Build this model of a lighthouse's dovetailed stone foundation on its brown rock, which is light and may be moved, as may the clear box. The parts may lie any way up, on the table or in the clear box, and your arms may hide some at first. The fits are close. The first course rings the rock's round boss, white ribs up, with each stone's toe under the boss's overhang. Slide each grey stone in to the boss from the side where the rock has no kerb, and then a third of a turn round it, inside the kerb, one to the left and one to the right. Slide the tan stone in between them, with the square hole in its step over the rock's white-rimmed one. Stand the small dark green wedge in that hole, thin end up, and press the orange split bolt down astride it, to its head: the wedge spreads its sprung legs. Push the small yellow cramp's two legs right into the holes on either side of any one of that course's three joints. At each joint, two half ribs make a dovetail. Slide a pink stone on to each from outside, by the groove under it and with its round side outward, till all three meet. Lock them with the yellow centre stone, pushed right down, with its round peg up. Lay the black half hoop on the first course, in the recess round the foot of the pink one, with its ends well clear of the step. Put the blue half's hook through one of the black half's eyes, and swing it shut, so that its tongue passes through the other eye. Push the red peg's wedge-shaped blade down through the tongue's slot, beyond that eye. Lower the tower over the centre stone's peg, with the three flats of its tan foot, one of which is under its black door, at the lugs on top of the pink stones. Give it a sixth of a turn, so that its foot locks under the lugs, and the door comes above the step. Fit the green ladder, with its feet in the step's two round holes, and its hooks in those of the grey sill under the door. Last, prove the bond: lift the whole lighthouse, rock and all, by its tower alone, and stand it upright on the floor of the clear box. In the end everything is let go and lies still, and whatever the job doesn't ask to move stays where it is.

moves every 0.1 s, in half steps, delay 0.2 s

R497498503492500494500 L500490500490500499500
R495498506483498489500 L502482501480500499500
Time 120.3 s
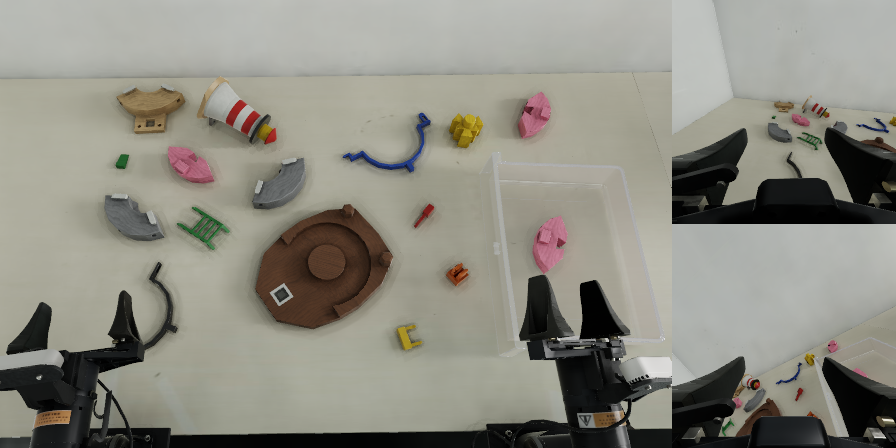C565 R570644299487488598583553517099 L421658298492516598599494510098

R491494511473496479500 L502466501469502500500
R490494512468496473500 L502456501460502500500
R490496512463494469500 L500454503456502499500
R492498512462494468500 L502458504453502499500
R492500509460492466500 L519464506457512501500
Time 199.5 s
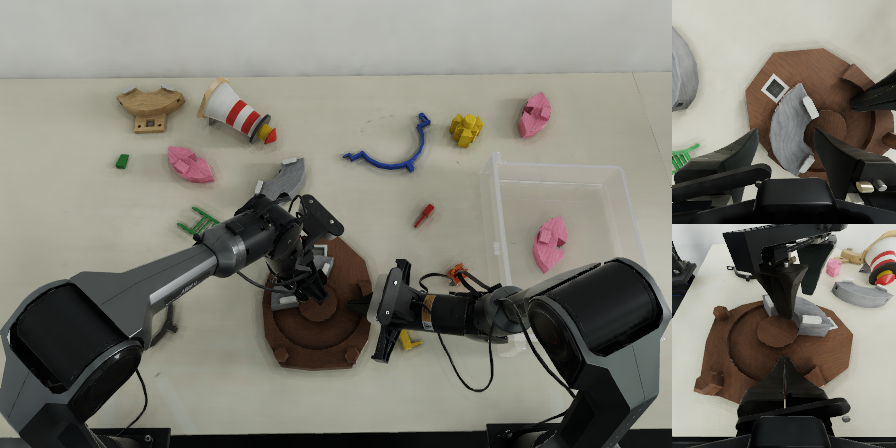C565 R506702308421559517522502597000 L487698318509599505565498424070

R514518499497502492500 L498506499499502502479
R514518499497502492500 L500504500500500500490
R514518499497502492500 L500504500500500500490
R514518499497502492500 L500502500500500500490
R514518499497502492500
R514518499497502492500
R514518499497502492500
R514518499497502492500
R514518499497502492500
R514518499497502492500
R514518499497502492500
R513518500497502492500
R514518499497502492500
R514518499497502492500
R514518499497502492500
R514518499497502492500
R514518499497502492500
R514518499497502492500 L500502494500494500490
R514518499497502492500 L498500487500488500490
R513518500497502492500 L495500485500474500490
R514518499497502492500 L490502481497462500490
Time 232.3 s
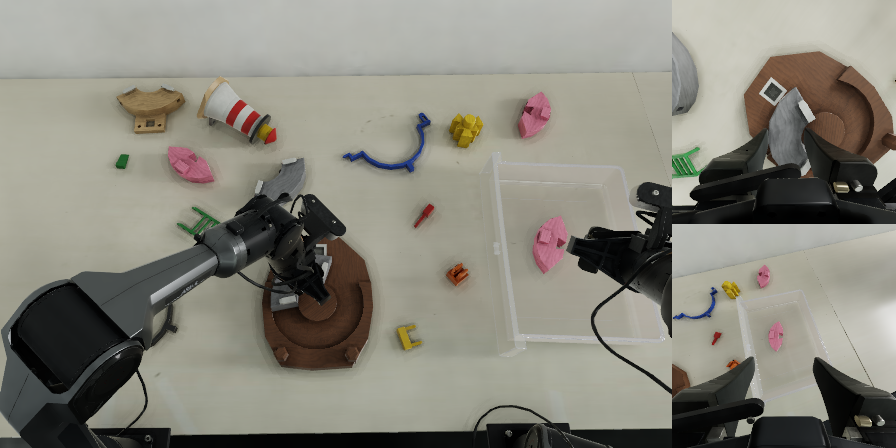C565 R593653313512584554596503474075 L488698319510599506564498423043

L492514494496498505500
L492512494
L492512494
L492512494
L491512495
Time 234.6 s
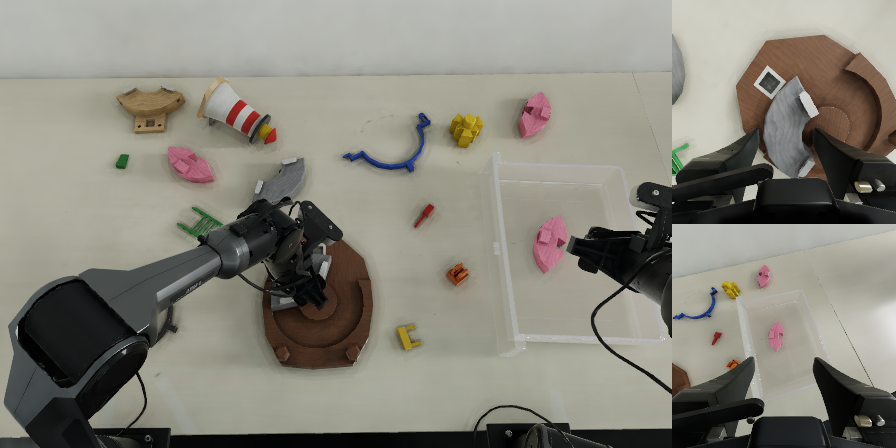C565 R593653313512584554596503474075 L486701317508600503566497425068

hold
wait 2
R500482500 L500486497
R499464502 L497472497
R498452499 L495462496
R497452495 L494458495
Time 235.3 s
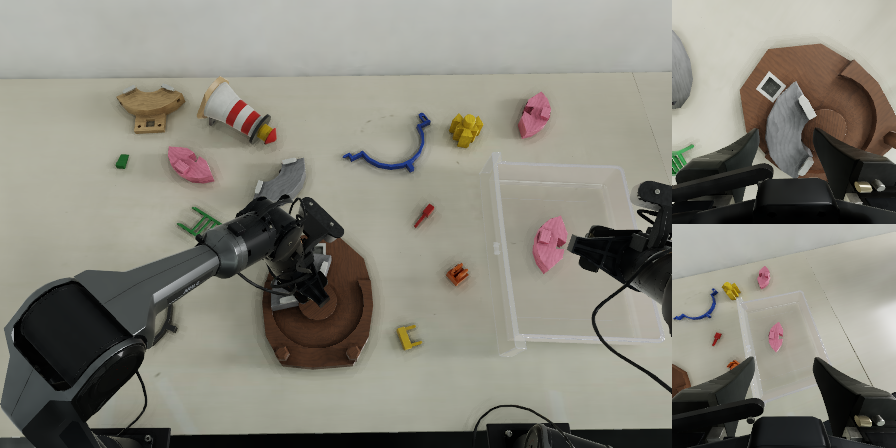C565 R593649314512583555596503474075 L487697318510599505566498425068

R491452498499498502500 L492458494496500505500
R487452502502494501500 L492456491494500508500
R464456517509484502500 L491468489490498512500
R443462530515476505500 L488480490488498514500
R448476527512478505500 L489492491490498512500
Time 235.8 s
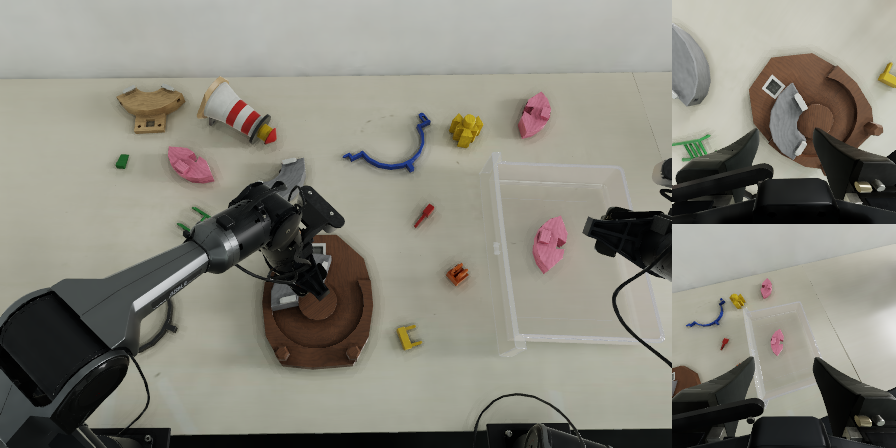C565 R592639315511581557597504476075 L486689318507600503565498424068

R441478532516476506500 L492504491491498508500
R432476537520472507500 L495512493493498505500
R436478532519474506500 L497514495496498505500
R430480530518472507500 L497514495496498505500
R424484527519472508500 L497514495496498505500
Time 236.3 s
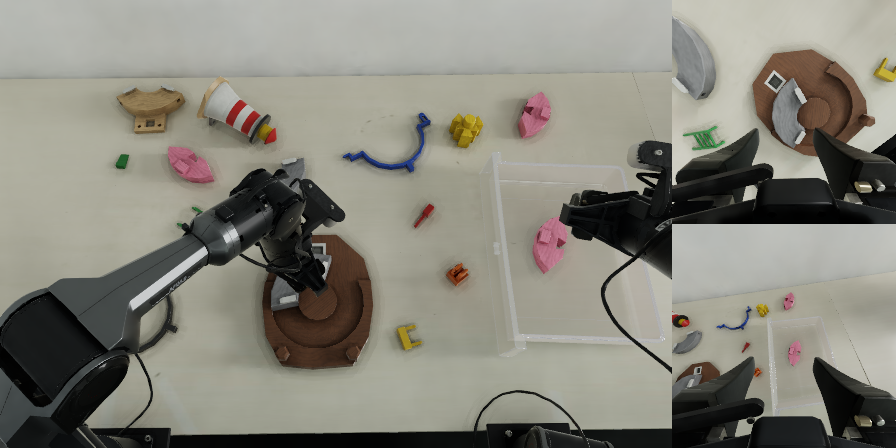C565 R580634322497574567599510494075 L485686317504600501565498424068

R430486524516474509500 L498512496
R425486520516474509500 L498508496
R419484518518472510500
R425488514515476510500
R421484512517476511500
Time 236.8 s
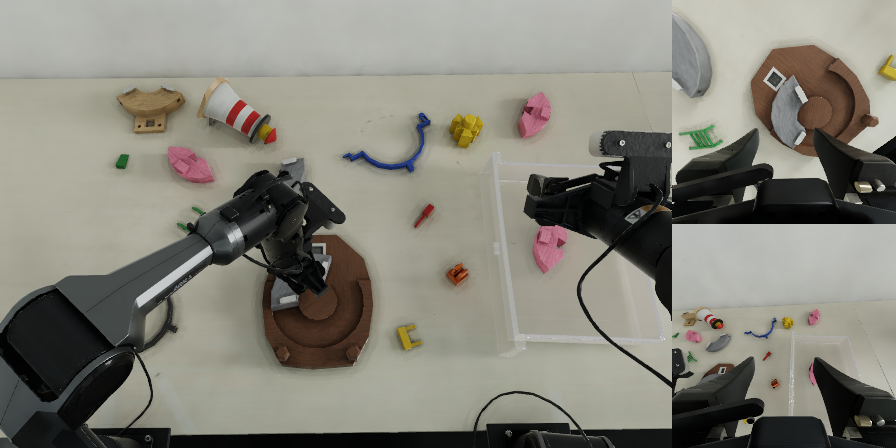C565 R566631327480565573598515514075 L485688317502600499566498425068

R417482511518474513500
R423484508518476513500
R419484502517476514491
R415484498518476516491
R419484496517478514495
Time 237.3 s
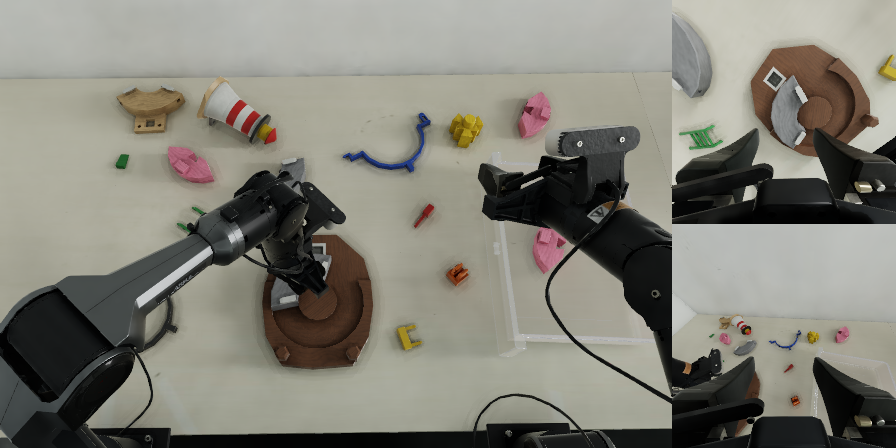C565 R550627330462553576593520532070 L485688317502600499566498425068

R418484491517480517492
R417482487516480519493
R419484484516480519500
R419484478514482520490
R418488472513482522490
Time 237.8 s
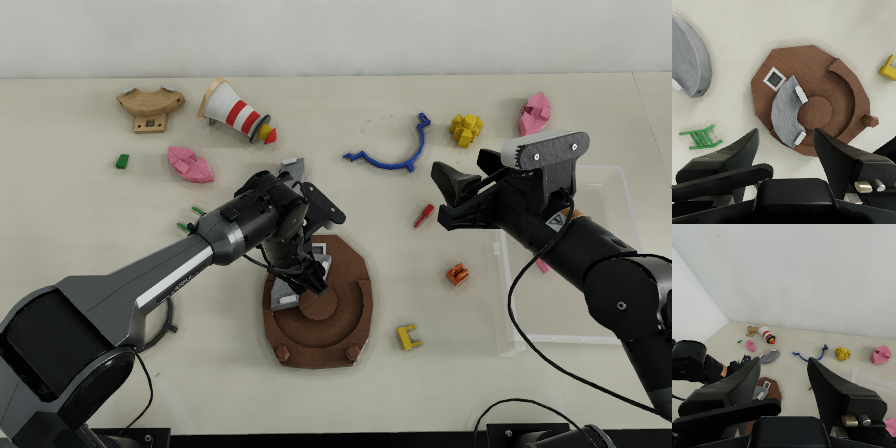C565 R531623328444536574583527550057 L485688317502600499566498425068

R417492468513484522495
R422504462510488522488
R427516456507492519488
R439520458504496517494
R453536457499500510485
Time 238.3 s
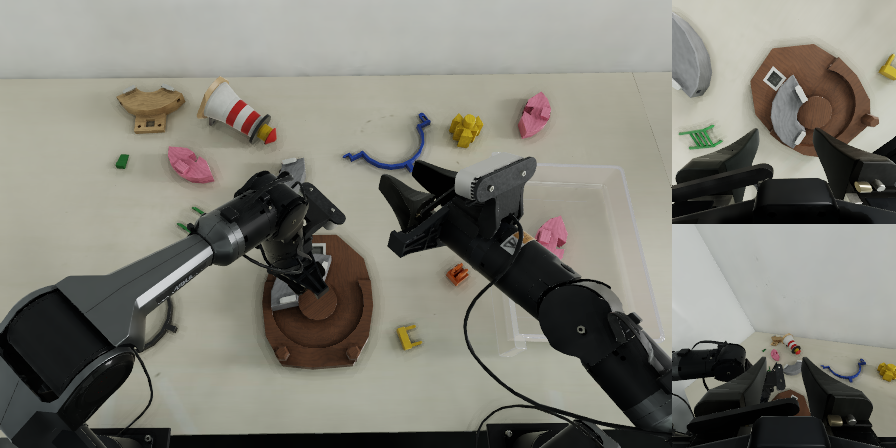C565 R516622321432522570573534559039 L485688317502600499566498425068

R465552455496504502486
R475560455494506498494
R488570458492508491484
R497576458492508485485
R502582457491506479494
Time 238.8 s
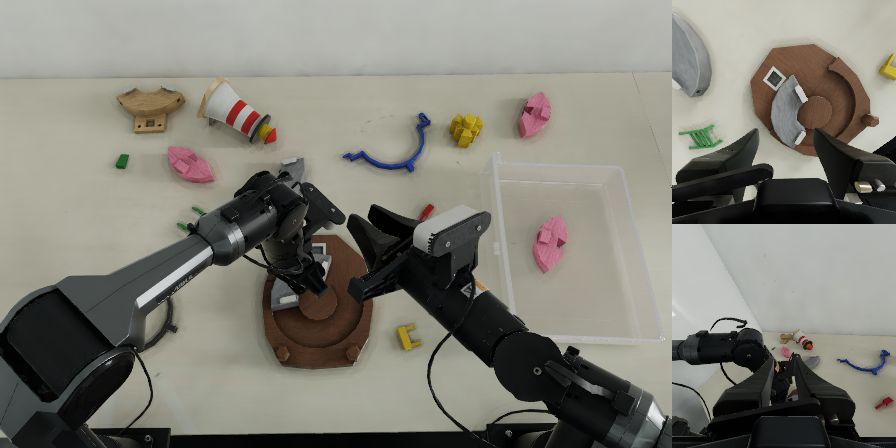C565 R508632312433521571573539557017 L485688317502600499566498425068

R505560470495504485500
R509560471494504482490
R514566468495504478490
R518580463495504472500
R515560473497502479500
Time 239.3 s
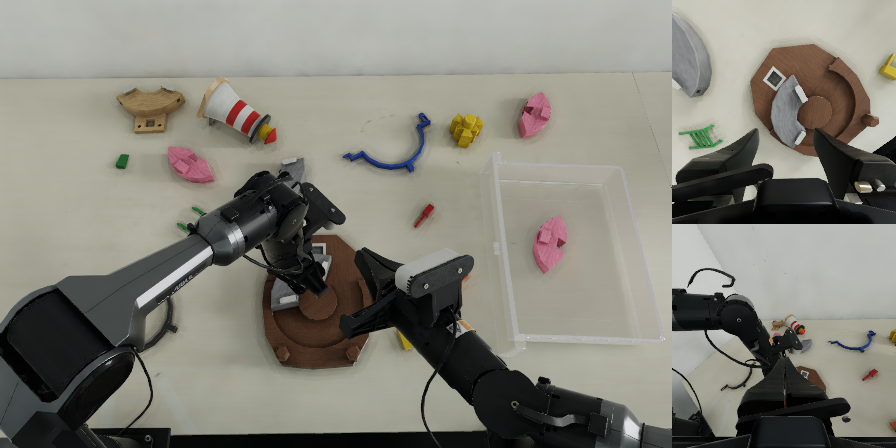C565 R509645306440532573579532552000 L485688317502600499566498425068

R511562478498500477500
R509570477498498475500
R509584474496498471500
R507562480497498479500
R503562484497496482500
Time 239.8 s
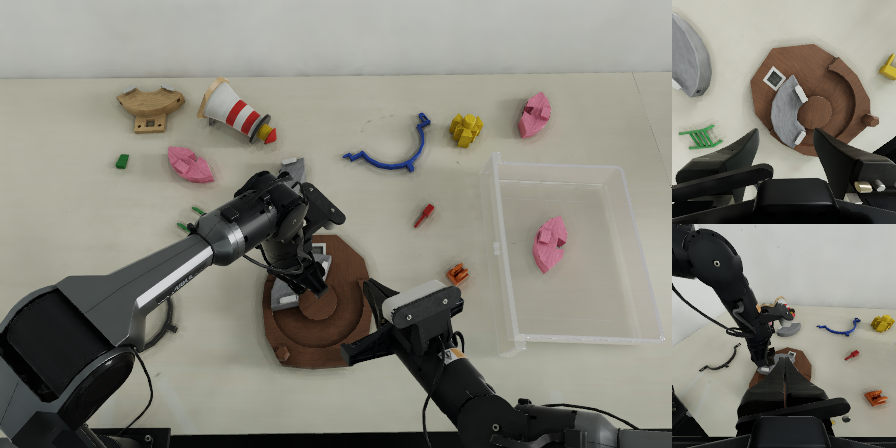C565 R512659301448545573585518549000 L485688317502600499566498425068

R499572486496494483500
R495586485494492479500
R492560485496492486500
R493560484493490486500
R497572482490490484500
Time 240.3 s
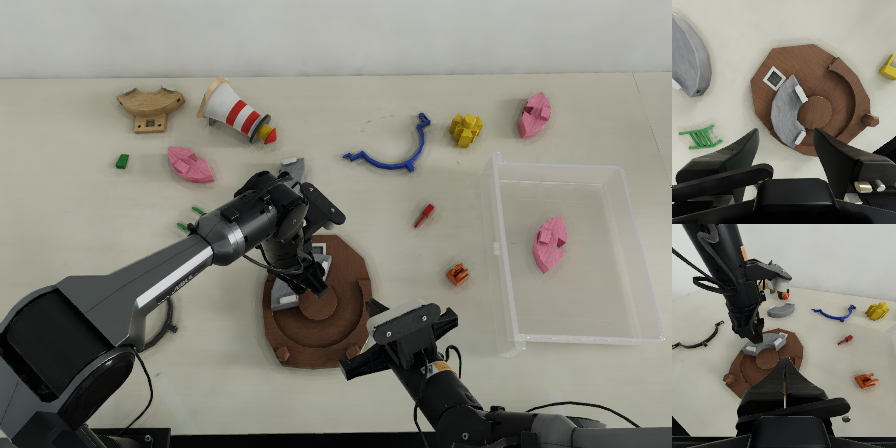C565 R513673299455554571587508549000 L485688317502600499566498425068

R500574482490490484500
R493566486490492487500
R487556494492494491500
R477548502495494496500
R467540508
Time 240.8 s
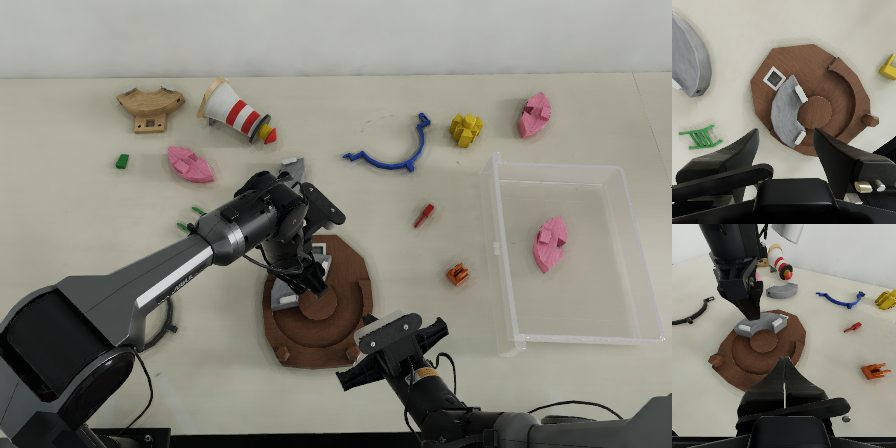C565 R512687298459562567586501551000 L485688317502600499566498425068

R458532512
R454528514
R469534508
R482538503
R490526499
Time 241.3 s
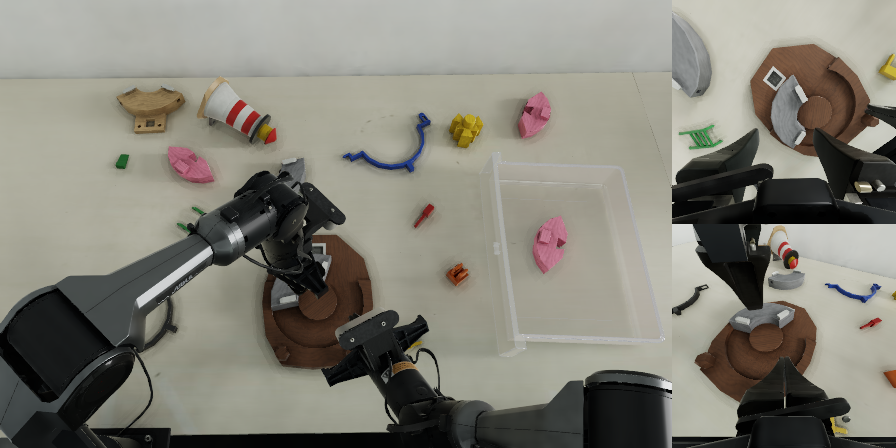C565 R507695300459563566585501553000 L485688317502600499566498425068

R494510500
hold
R498508499
R498516499
R500520497
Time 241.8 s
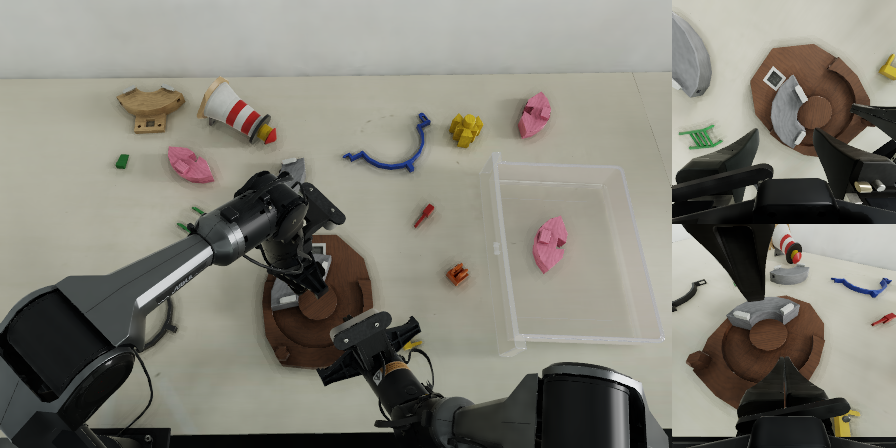C565 R505698301458563566585502553000 L485688317502600499566498425068

R500518497
R501516496
R504520493
R505524491495496496500
R506530487495496496500
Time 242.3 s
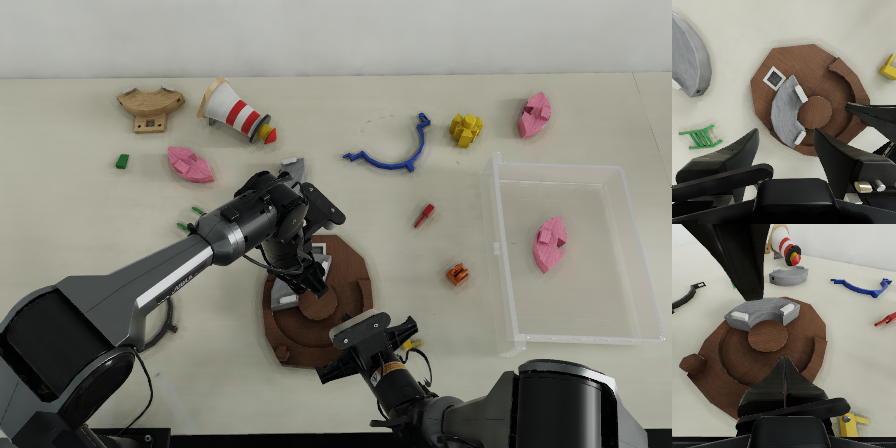C565 R505700302457560568585503552000 L485688317502600499566498425068

R508534481494496495500
R510534479494496492500
R513534479491494489500
R514534478489492488500
R514534478489494488500
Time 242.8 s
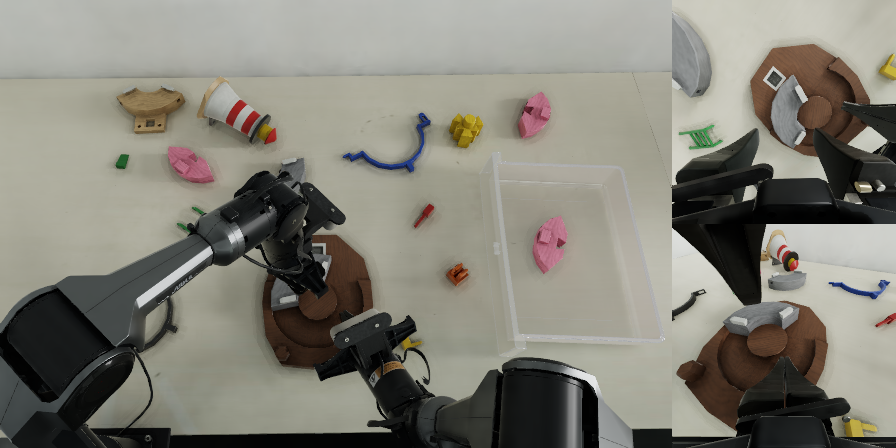C565 R504700303456557570586505551000 L485688317502600499566498425068

R512534476489494488500
R512534476489494488500
R510528479491494489500
R510528479491494489500
R510528479492494491500
R510528479491494489500
R510528479491494489500
R510530479491494489500
R510530479491494489500
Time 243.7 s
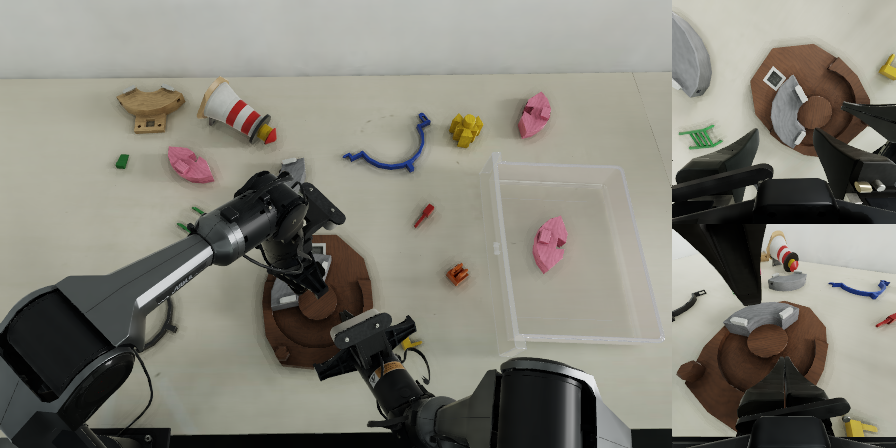C565 R504700303456556570586505551000 L485688317502600499566498425068

R510528479491494489500
R510528479491494489500
R510528479491494489500
R510530479491494489500 L502518507498498499500
R510530479491494489500 L504532511498496499500
R510528479491494489500 L502532510
R510528479491494489500 L504534511
R510530479491494489500 L505530512501496498500
R510530479491494489500 L504526511
R510528479491494489500 L502524510
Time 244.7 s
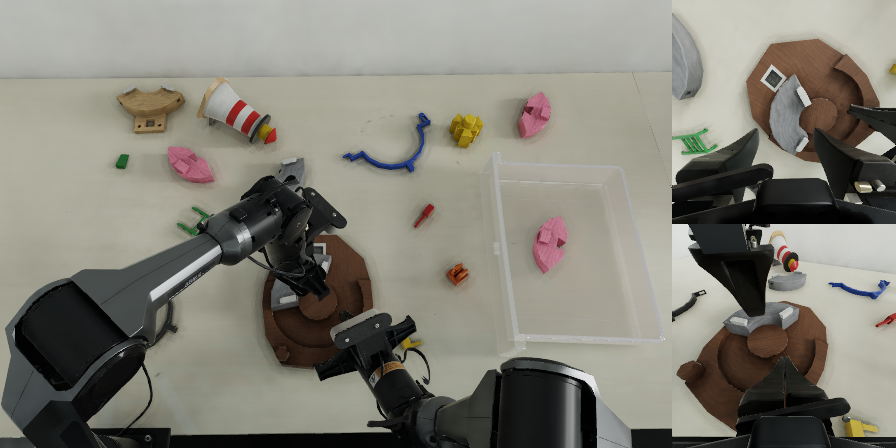C565 R504700303456556570586505550000 L485694317501600498566498425068

R510528479491494489500 L501522508
R510530479491494489500 L502520507
R510530479491494489500 L502516507
R510528479491494489500 L500516506
R510528479491494489500 L500518506
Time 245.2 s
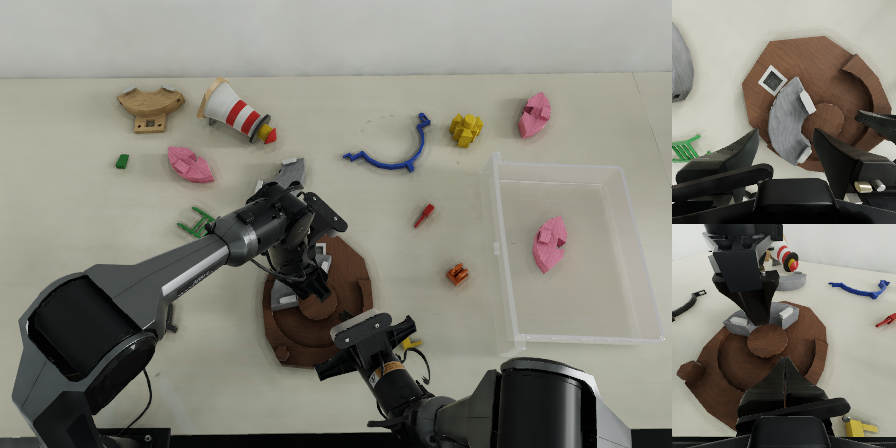C565 R504700303456556570586505550000 L486698317501600498567498426068

R510528479491494489500 L500518506
R510530479491494489500 L502512507
R510528479491494489500 L502506507
R510528479491494489500 L500504506
R510528479491494489500 L500502506
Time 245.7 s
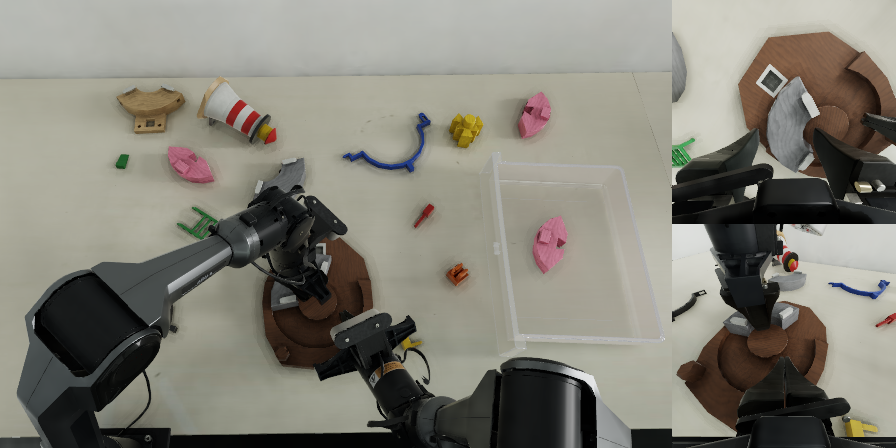C565 R504700303456556570586505550000 L486700317501600497567497426068

R510528479491494489500 L500502506501498498466
R510530479491494489500 L500502506501498498466
R510530479491494489500 L499502504501498498480
R510528479491494489500 L500502503500498500490
R510528479491494489500 L500502503500498500490
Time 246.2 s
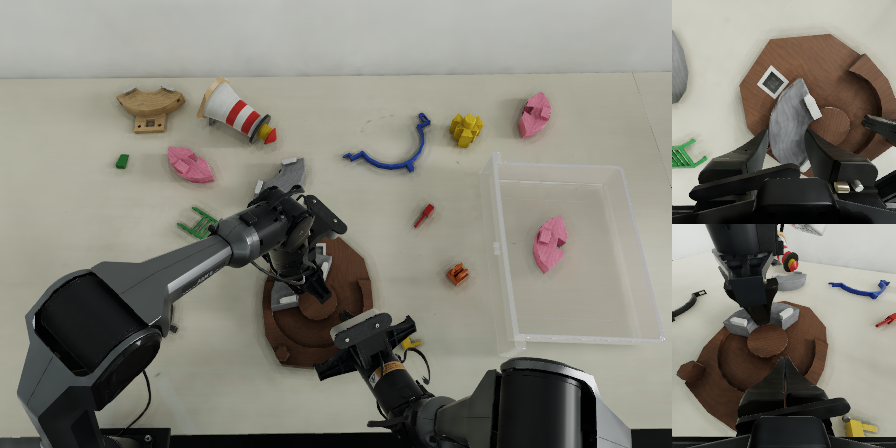C565 R504700303456556570586505550000 L486700318501600498567498426045

R510530479491494489500 L500502503500498500490
R510528479491494489500
R510528479491494489500
R510530479492494488500
R510530479491494489500
R510528479491494489500
R510528479491494489500
R510530479491494489500
R510530479491494489500
R510528479491494489500
R510528479491494489500
R510530479491494489500
R510530479491494489500
R510528479491494489500
R510528479491494489500 L507500501500514500490
R510530479491494489500 L514498502500528500490
R510530479491494489500 L519498503501540498490
R510528479491494489500 L521498503503548500490
R510528479492494488500 L524498502503550500490
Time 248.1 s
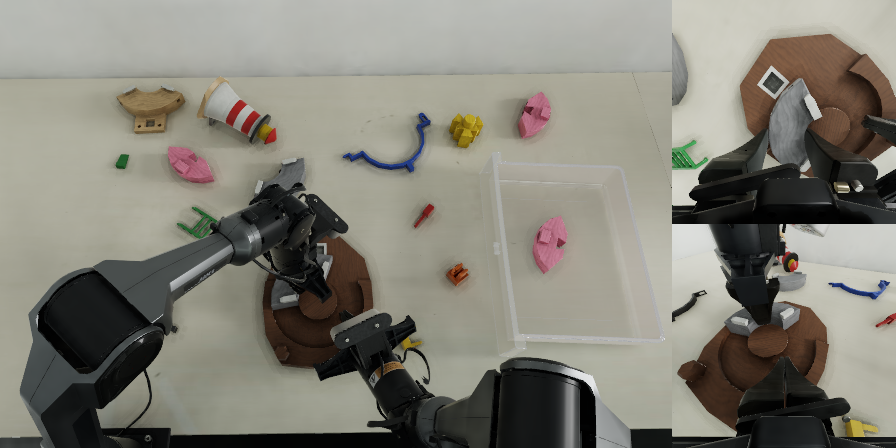C565 R504700303456556570586505550000 L486700318501600497563497422045

R510530479492494488500 L523498501502548501490
R510528479492494488500 L523498498502548501490
R510530479491494489500 L523498498502548501490
R510530479491494489500 L524498497502548501490
R510528479491494489500 L522498495502546501490
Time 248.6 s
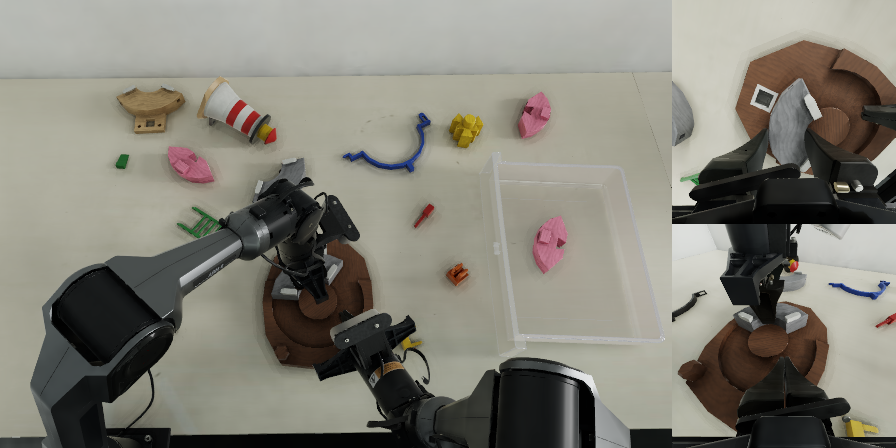C565 R504700303456556570586505551000 L489700320501600497540497408045

R511530481491494489500 L522498493499546502490
R511530481491494489500 L521498491499546502490
R510530479491494489500 L519498490500546503490
R511530478491494489500 L518498489499544504490
R513530479491494489500 L513498488497534503490
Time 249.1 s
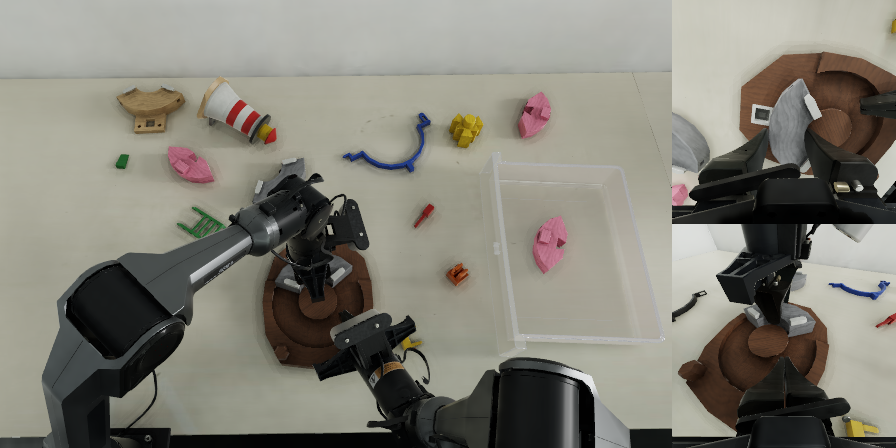C565 R504700303456556570586505551000 L492700321501600498516498401045

R511530481491494489500 L509498487497522503490
R510530479490494487500 L503498484497514503490
R510530479490494487500 L501498483497510503490
R511530478490494487500 L503498481497510503490
R513530479489494488500 L503498484497510503490
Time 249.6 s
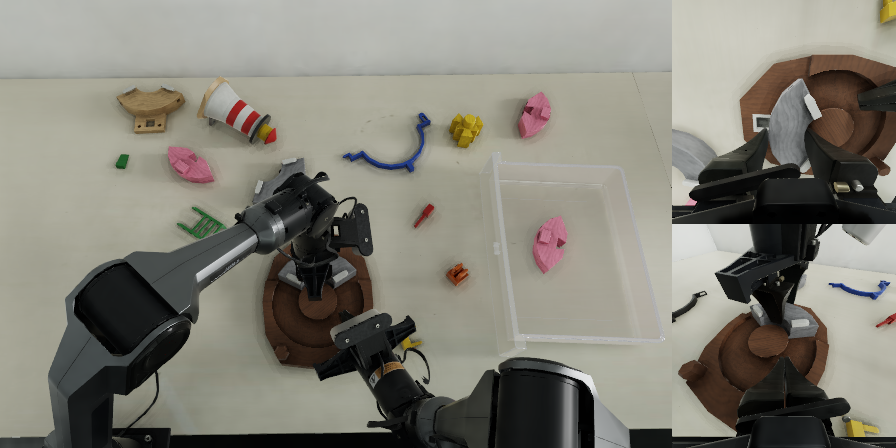C565 R504700303456556570586505551000 L493700322500600498506498400045

R513530479489494488500 L503498484497510503490
R513530479489494488500 L502498486499506502490
R513530479489494488500 L500500487
R513530479491494489500 L498500490
R513530479491494489500 L497500492
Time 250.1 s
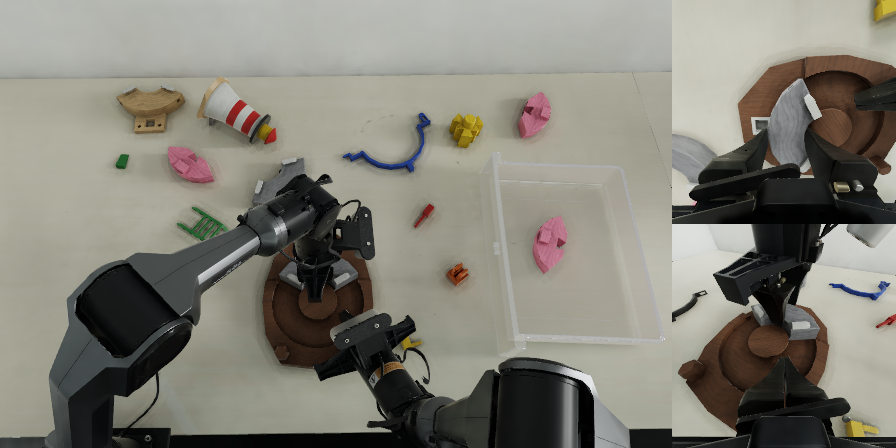C565 R504700303456556570586505551000 L494700321500600499502499400045

R513530479489494488500 L498500493
R513530479489494488500 L498500493
R513530479489494488500 L498500493
R513530479489494488500 L497500495
R513530479489494488500 L498500496
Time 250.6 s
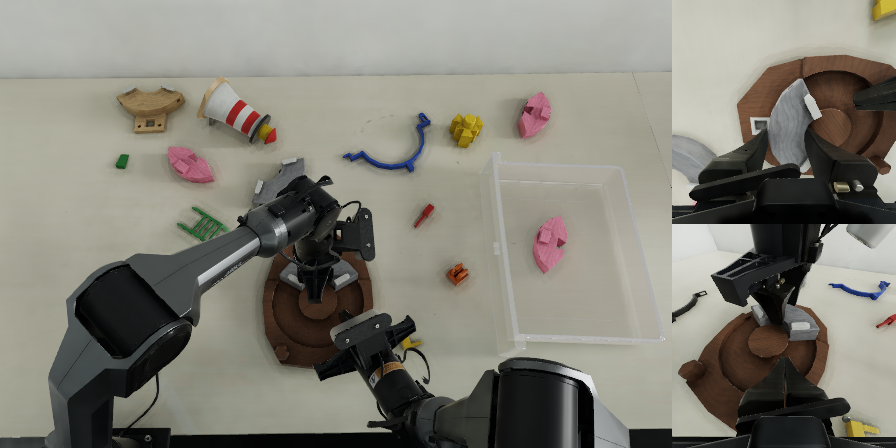C565 R504700303455556570586505551000 L494700321500600499502499400045

R513530479489494488500
R513530479489494488500
R513530479489494488500 L497500495
R511530478489494488500 L497498492
R513530479489494488500 L498500493
R511530481489494488500 L498500496
R513530479489494488500 L498500496
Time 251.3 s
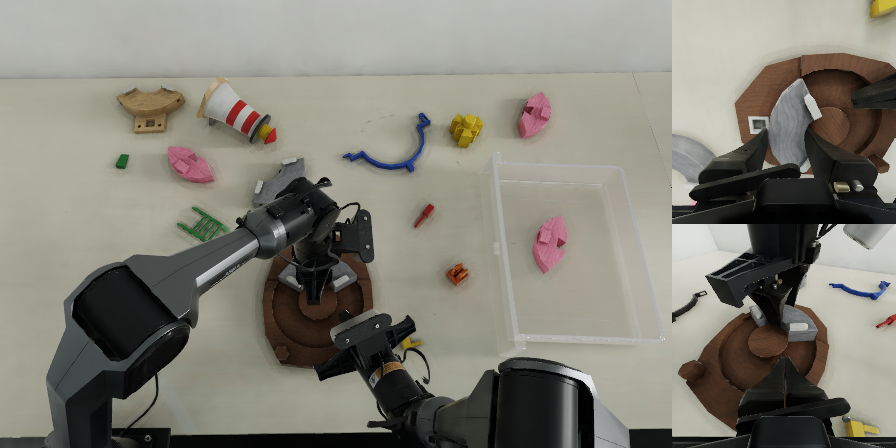C565 R504700303455556570586505551000 L493700320500600499502499400045

R513530479489494488500 L498500496
R513530479489494488500 L498498496
R513530479489494488500 L498498496
R513530479489494488500 L498500496
R513530479489494488500
R513530479489494488500
R513530479489494488500
R513530479489494488500
R513530479489494488500
R513530479489494488500
R513530479489494488500 L494500498497492500490
R513530479489494488500 L486500498497482500490
R513530479489494488500 L480500499497468500490
R511528481491496489500 L477500499497456500490
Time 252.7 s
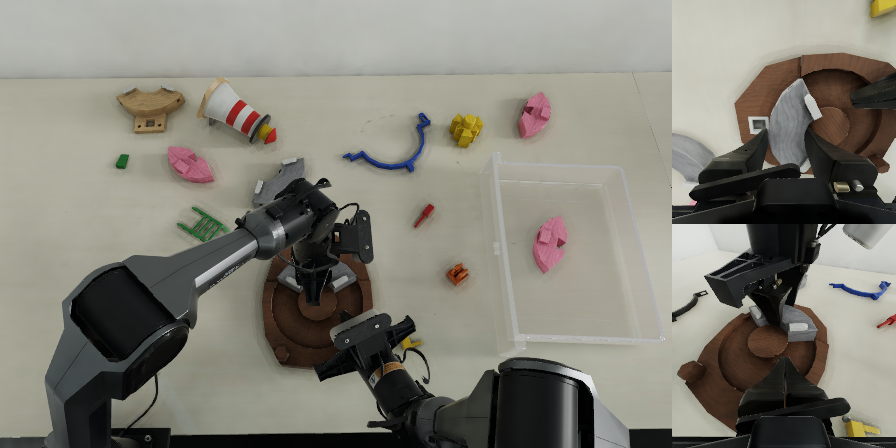C565 R504700303455556570586505551000 L492700319500600498504498400045

R513528482491496489500 L477500502498448499490
R513528482491496489500 L479500503501442498490
R513528482491496489500 L479498503503440497490
R513528482491496489500 L480498504503440497490
R513528482491496489500 L485498505504440495490
